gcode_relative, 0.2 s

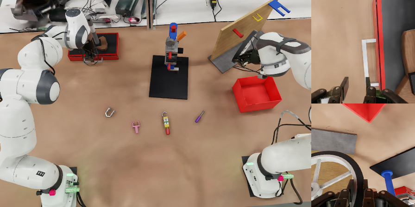R 540 -447 219, 47 46 -76, -69 72 1, 22. L 681 360 101, 0 -1 -100, 99 -11 0, 34. Camera -164 24 1267, 41 -2 -91, -6 -100 -1

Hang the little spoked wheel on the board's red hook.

T1 G91 G1 X12.4 Y-1.4 Z-8.8 A1.8 B0.4 C-4.1 S0.5
T2 G91 G1 X11.3 Y11.1 Z-3.5 A0.2 B-0.2 C3.1 S34.1
